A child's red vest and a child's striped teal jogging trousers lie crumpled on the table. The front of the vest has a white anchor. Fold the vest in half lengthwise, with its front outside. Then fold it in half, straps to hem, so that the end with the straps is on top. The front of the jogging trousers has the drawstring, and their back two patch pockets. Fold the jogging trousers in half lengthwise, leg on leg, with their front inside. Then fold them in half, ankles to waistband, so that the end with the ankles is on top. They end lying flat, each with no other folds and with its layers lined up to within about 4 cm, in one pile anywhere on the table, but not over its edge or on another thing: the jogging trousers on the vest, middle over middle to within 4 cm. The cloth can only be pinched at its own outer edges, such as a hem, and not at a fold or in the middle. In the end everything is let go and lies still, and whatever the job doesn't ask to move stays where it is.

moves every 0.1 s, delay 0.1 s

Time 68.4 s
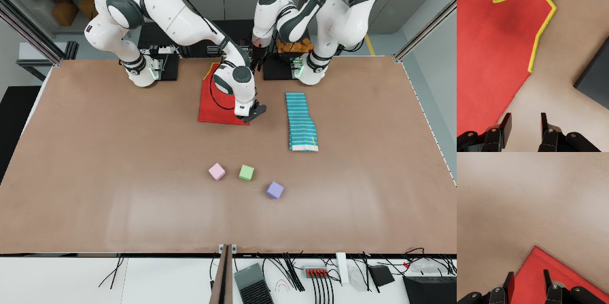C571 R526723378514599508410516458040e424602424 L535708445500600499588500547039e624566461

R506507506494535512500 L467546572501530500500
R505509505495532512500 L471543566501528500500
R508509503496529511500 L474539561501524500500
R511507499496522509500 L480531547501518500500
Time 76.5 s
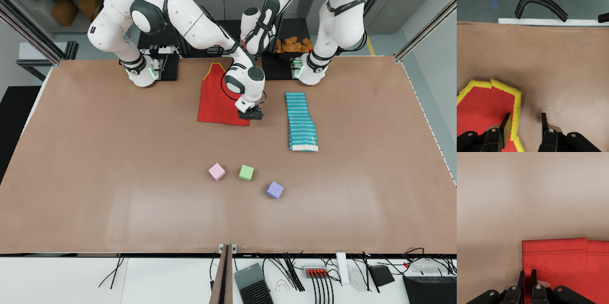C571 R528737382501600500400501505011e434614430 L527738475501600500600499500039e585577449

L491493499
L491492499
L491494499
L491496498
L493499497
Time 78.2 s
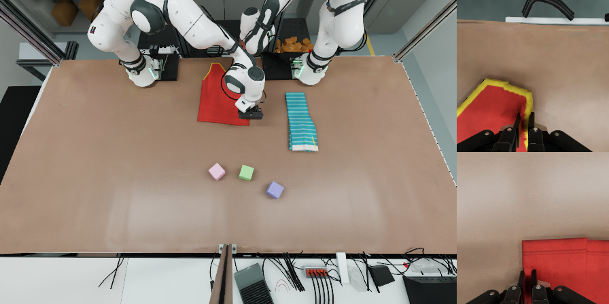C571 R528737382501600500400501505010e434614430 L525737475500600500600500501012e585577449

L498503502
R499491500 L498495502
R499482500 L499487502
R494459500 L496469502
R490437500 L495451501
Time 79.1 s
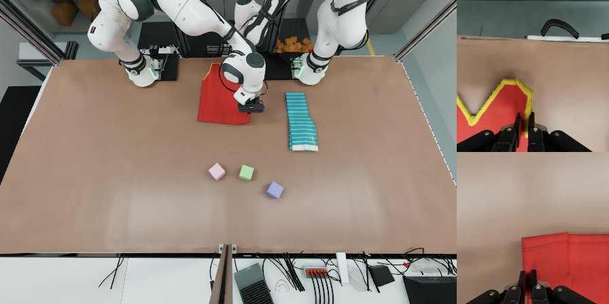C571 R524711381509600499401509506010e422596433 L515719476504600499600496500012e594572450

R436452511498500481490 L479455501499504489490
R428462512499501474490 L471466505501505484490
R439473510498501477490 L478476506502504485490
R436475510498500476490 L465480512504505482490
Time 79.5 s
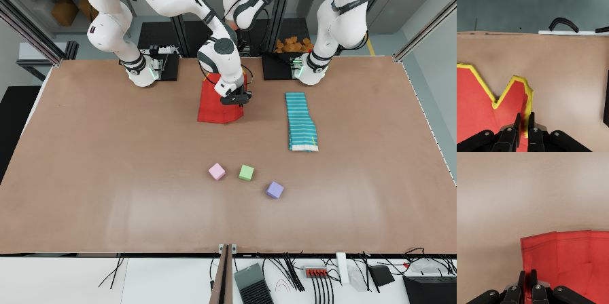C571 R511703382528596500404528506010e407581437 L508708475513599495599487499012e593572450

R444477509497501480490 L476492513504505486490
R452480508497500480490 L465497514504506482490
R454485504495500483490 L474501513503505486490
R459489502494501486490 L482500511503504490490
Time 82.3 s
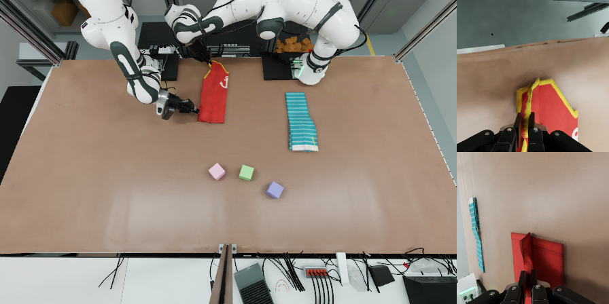C571 R455725388582557493443582506010e388575426 L469730482549587495586450485012e546636458

R499498503
R499498503
R499497502
R499497501
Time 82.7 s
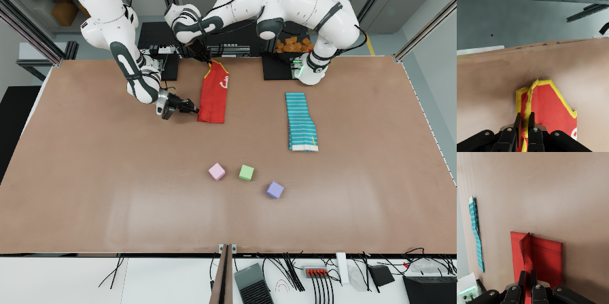C571 R455725389582557494443582506010e387575426 L470730482550587495585450486012e546636458

R499497501
R499498500
hold
hold
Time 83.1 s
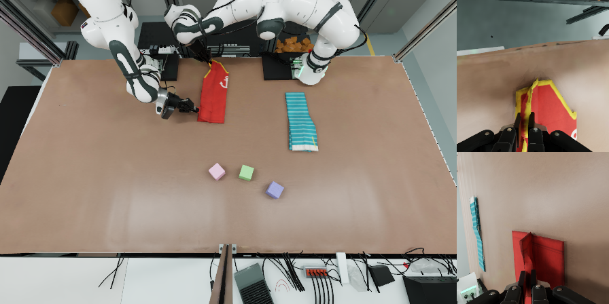C571 R455724389582557493444582505010e387574426 L470730482550586496585450486012e546636458

hold
hold
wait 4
R500502500501500500530 L501500500500500500528
R500501500501500500530 L501500500500500500528
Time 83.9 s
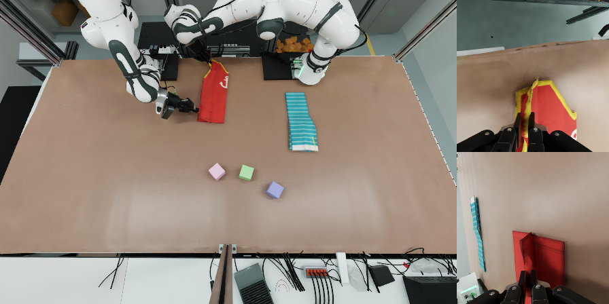C571 R455724389582557493444582505010e387574427 L470730482550586496585450486012e546636458

R500501500501500500530 L500499500500500500528
R500501500501500500521 L500499500500500500516
R499500500501500500509
L500498500
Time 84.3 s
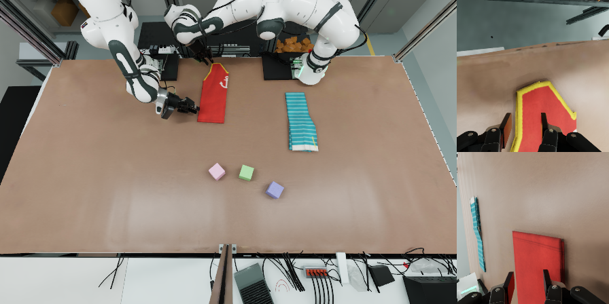C571 R455724388582557493444582506040e387574427 L470730482550587496585450486040e546636458

R498500501 L499498500
R498499501 L499497499
R493494502 L496490499
R489489502 L494484500
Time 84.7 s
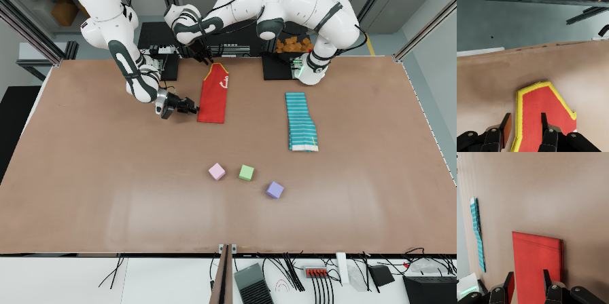C571 R454724388582557493444582506040e386574427 L469729482550586497585450486040e546636458

R484482507501497501500 L494476495500495501500
R482474510500496502500 L496472491499490502500
R485473518500493505500 L506475482499481502500
R491477516500494504500 L512479480498481502500
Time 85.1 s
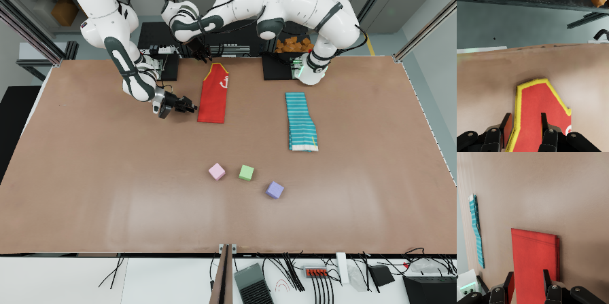C571 R450721390581559496441581504040e383572430 L467723481549587501587451493040e547633455

R496479523500492505500 L524481469498474502500
R503486532500488507500 L538487460497466503500
R505492529501489506500 L540491465496470502500
R510495534500487508500 L554495455495463502500
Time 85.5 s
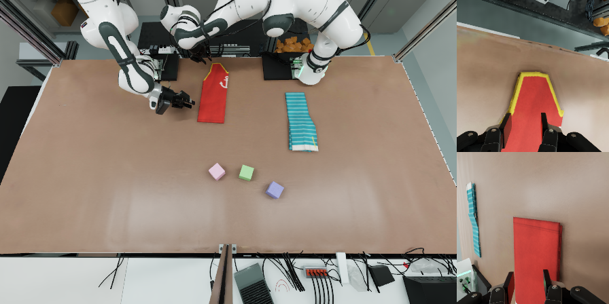C571 R449717397577563504437578497040e378569438 L470719470543588518586454522040e554617440

R512497538500485509500 L564497450494455502500
R514499543499482511500 L571498444493447503500
R516498546498481512500 L578498437491444503500
R517497545497481512500 L581497433490442502500
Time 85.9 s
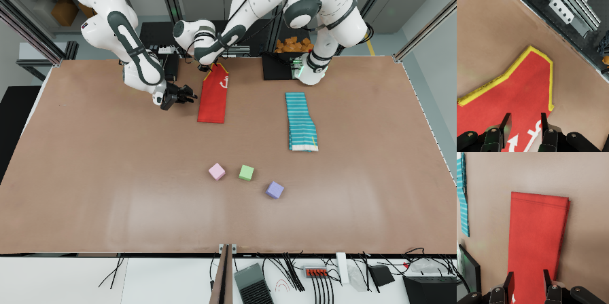C571 R452718407570570515432572487040e378568442 L481720457529589534568455558040e566600429

R518497544496481512500 L581497434489442501500
R519497542496481511500 L579497435488442501500
R520498541495481511500 L576497436487442500500
R520499541495481511500 L573496437487441499500
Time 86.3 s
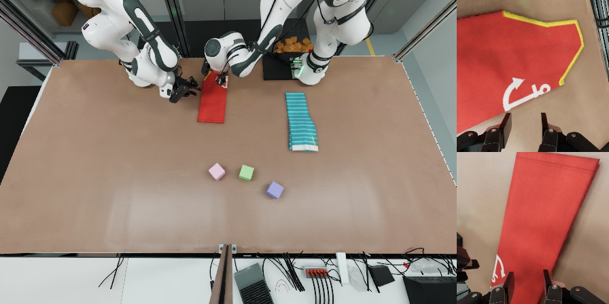C571 R456718422556579526428561468040e379567447 L501721435504592540516460590040e587581428

R521499541494481510500 L571495437488441498500
R521500542494481510500 L570494437489442497500
R521500542493481509500 L569494436489442496500
R521501542493481509500 L568494436490442495500
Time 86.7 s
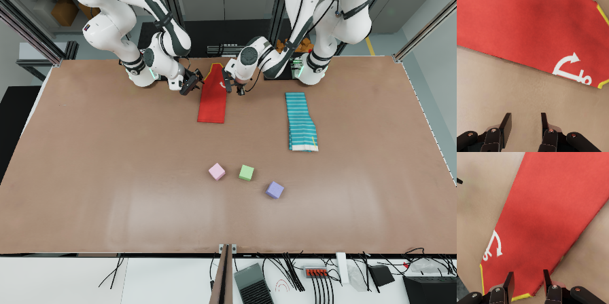C571 R460719432543585530429553452040e380567450 L517721419488594531466467588040e598573432

R522503543492482509500 L566493437491442495500
R522504543492482508500 L565493437492442494500
R523506544492482508500 L564493438493442494500
R523508545492481508500 L563493438494442494500
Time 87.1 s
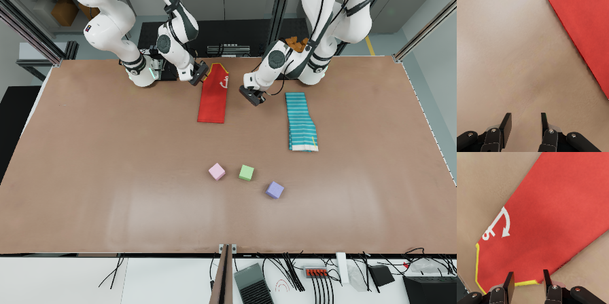C571 R464718446528592529438540433040e382567453 L536722397480597513415476547040e606570436

R524509545492481508500 L563493439495442493500
R524510546492482507500 L564494439496443493500
R525511546491482506500 L563494438497443492500
R524511547491482505500 L563494438497443493500
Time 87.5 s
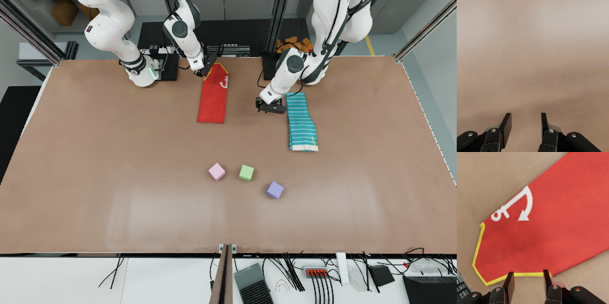C571 R469720457515596524450528418040e386568454 L553723378484599501402485488040e610569434

R525511548491482505500 L562494439498444493500
R525511549492482504500 L559495439499444494500
R525511549492482504500 L557496438501444495500
R524512548492482504500 L555498437503444495500
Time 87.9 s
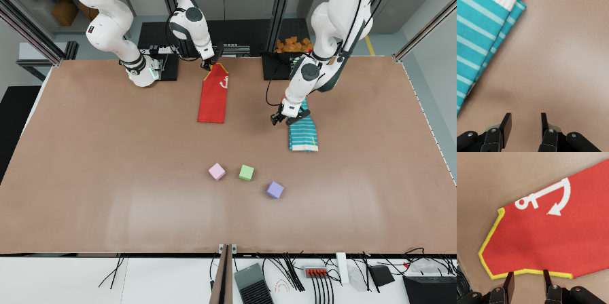C571 R474721470507599515466516407040e391570455 L571721360492599495426490434040e614570430

R523513547491482504500 L554502436505444495500
R522513546491482505500 L554506435506444495500
R521513543491484504500 L549509439505450496500
R520512539492485504500 L545510444505455496500
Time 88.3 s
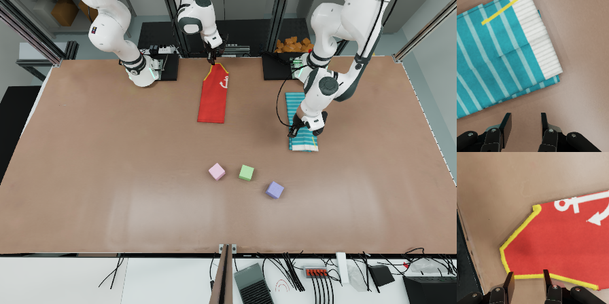C571 R478723481503600507482507402040e397572456 L585720345496600497469496405040e615571425

R516511530494489503500 L534510456504466497500
R513510522495492503500 L524508467503475497500
R510509513496495503500 L513505480502485498500
R507508507497498502500 L505503489501492499500
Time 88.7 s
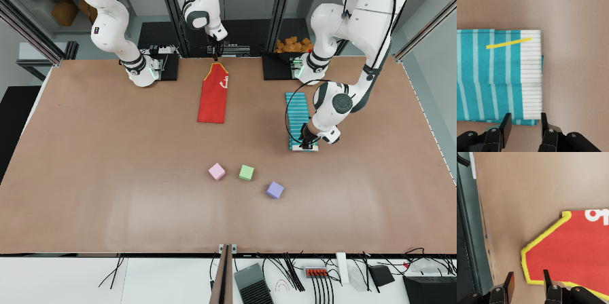C571 R481724488502600502492502400040e402575458 L594722335499600499499499400040e615574418

R506507505 L502501494501497499500
R504506504 L501500496
R504506505 L501500497
R504506506 L501501497
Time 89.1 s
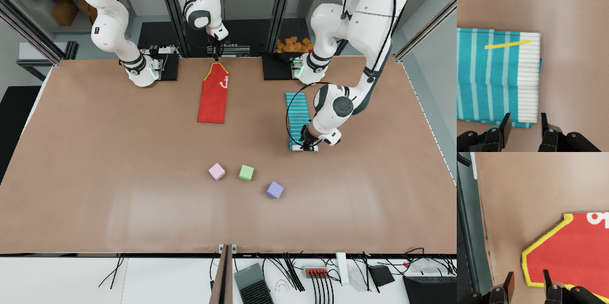C571 R481724488501600501493501400040e403575458 L594722334499600500501500400040e615575416

R504506506 L502501497
R503505505 L501501497
R502503502 L501501498
hold
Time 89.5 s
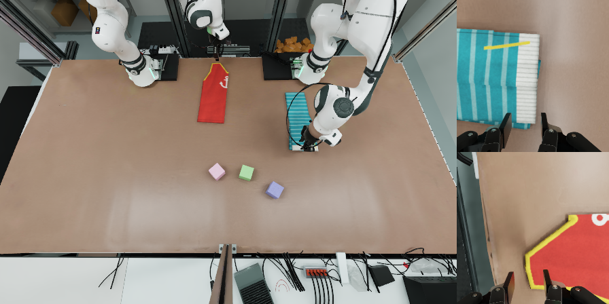C571 R482726489500600500493500400040e405576459 L595723333499600500502500400040e614575416

hold
R499498498
R499498499
R498498499
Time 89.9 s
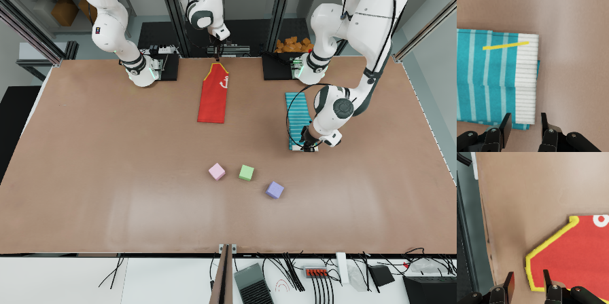C571 R482726489500600500493500400040e405577459 L595723333500600500502500400040e614576415

R499498499
R498498499
R498498499
R498498499
R498498499
R498498499
R498498499
R498498499
R498498499
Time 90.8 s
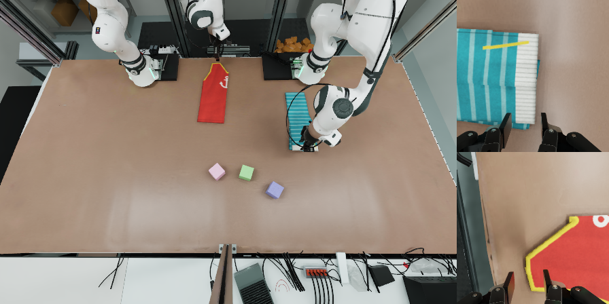C571 R483726489500600500493500400040e405577459 L595723333500600500502500400040e614576415

R498499499
R498500499
hold
hold
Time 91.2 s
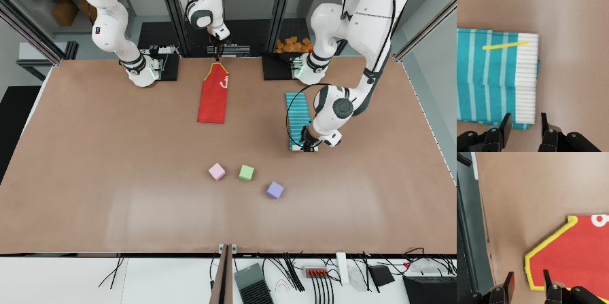C571 R482726489500600500493500400040e405576459 L595723333500600500502500400040e614576415

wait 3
R500505501
R500511502
R500521503
R500530504
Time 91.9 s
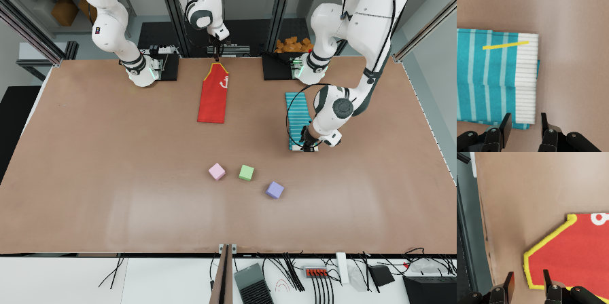C571 R481726488500600499493499400040e406577458 L595723333500600500501500400040e614576415

R502534505
R504534505
R505528505
R507521506
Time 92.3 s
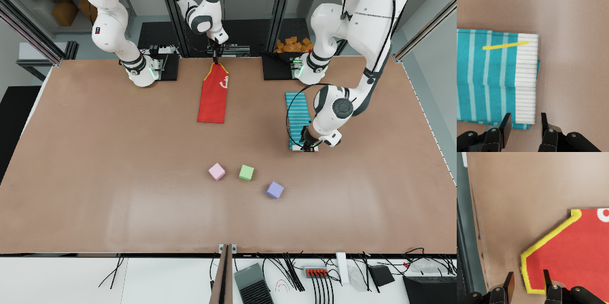C571 R479733488499600499493499400040e409579458 L595723333500600500501500400040e614576415

R508514506
R509510506
R510508506501501499460
R510508506501501499460
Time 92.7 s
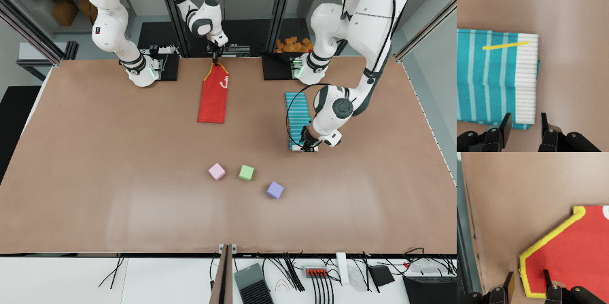C571 R479735488499600500493500400032e411580458 L595723333500600500501500400040e614576415

R510508506501501499460
R508508506501501499474
R506507505501501500487
R503505503501500500487
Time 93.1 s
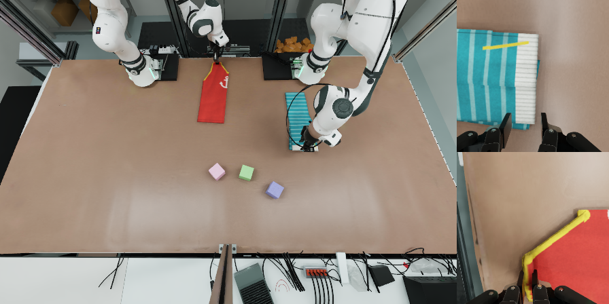C571 R481736489500600500492500400012e412581459 L595723333500600500501500400040e614576415

R502502501500500500487
R500502500
R499502500
R499502500
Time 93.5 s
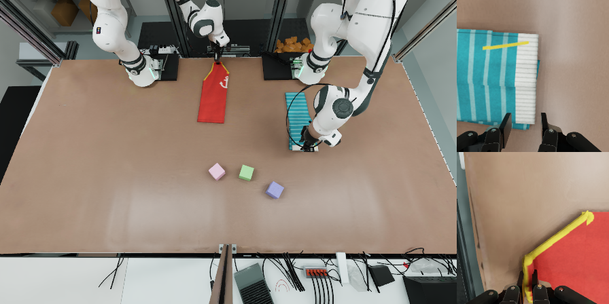C571 R482736490500600500492500400012e413582459 L595723333500600500501500400040e614576416

R498502500
R498502500
R498502500
R498502500
R498502500
R498502500
R498502500
R498502500
R498502500
R498502500
R498502500
R498493499
R498483498
R498460492501500500490
R496436486
R493415474504499501490
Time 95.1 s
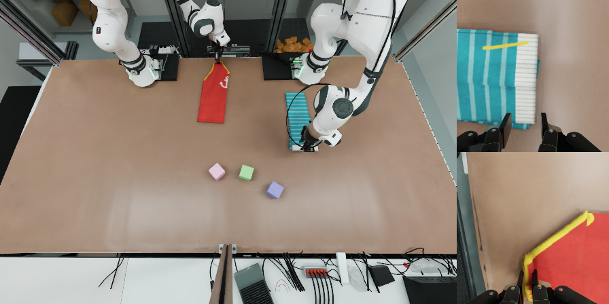C571 R484732490501600502491502400012e408579458 L595723333500600500501500400040e614575416

R489402462506499501490
R484402450512498500490
R478408443516498499490
R475419437522498498490
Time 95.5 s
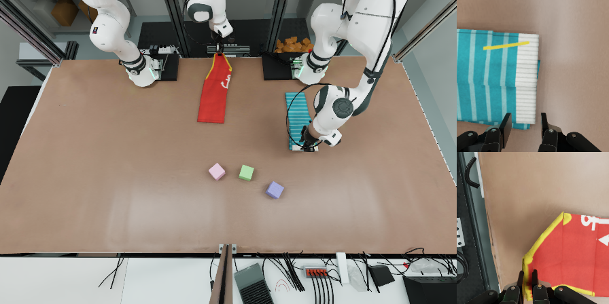C571 R486703476501599516491516402012e390570456 L595723333500600500501500400040e614575416

R475427435526498497490
R477438432531498497490
R480445431535498496490
R486455430536498496490
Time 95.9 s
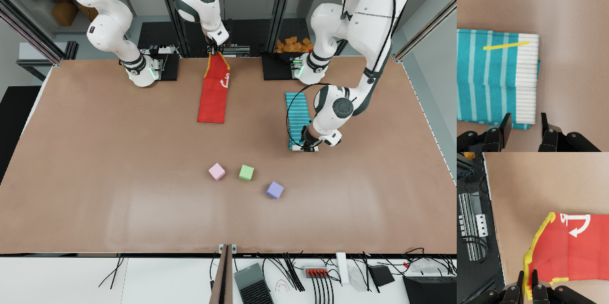C571 R479686453502590543491543410012e379567452 L595723333500600500501500400040e614575416

R492461428537498495490
R498475428536498495490
R502488427535498494490
R506505427532498494490
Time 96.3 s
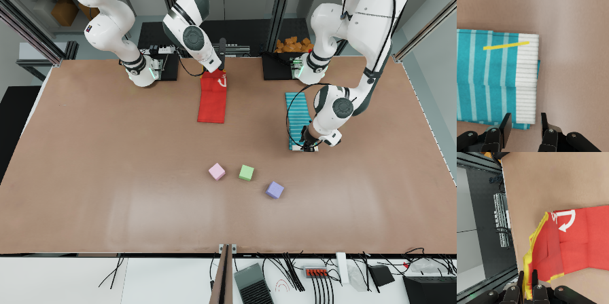C571 R474680430504575566491566426012e384570442 L595723333500600500501500400040e614575416

R508517427530498494490
R509528431525498494490
R510534433521498494490
R510541440516498494490
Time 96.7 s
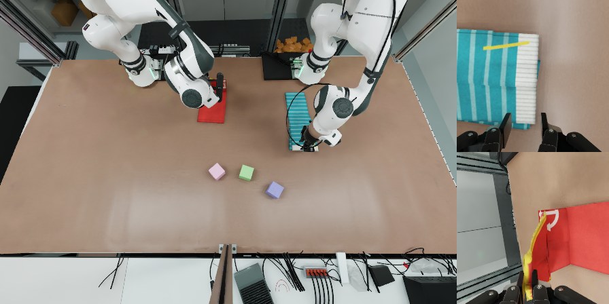C571 R472691407505559581490581442012e399583422 L595723333500600500501500400040e614575416

R510544444512498493490
R509544454509498493490
R507542462507498493490
R506536473505498494490
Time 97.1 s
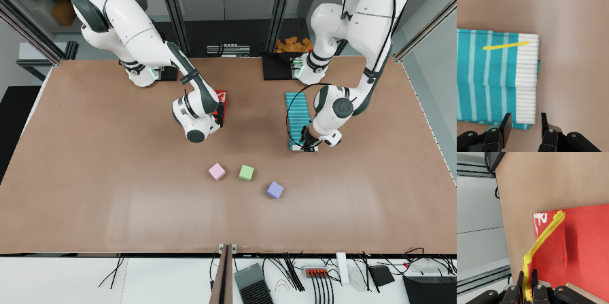C571 R472711391506553585491585448012e408601406 L595723333500600500501500400040e614575416

R505531480504497494490
R504524482504497494490
R503520481503497494490
R502511481503498494490
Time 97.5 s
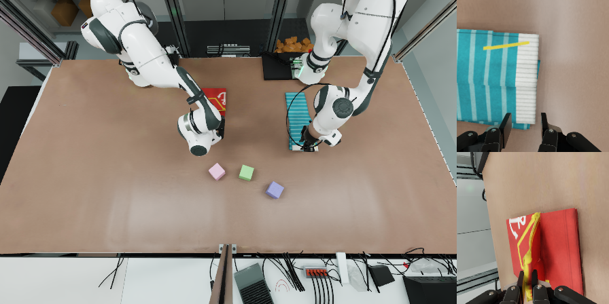C571 R473726384506552585491585448012e412614399 L595723333500600500501500400040e614575416

R501504483503498494490
R500494489503497494490
R500487494504497494490
R501482498504497494490
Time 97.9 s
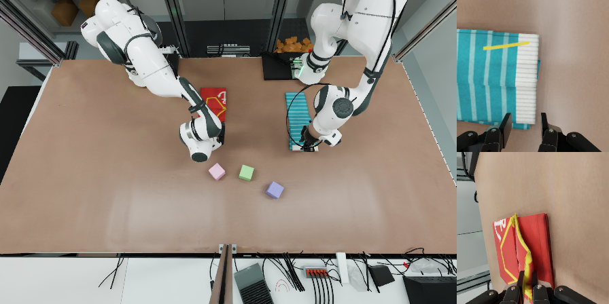C571 R473730381506552585491585448012e413620396 L595723333500600500501500400040e614575416

R501481500503497494490
R500481500503497495490
R500482501503497495490
R500484501503498495490
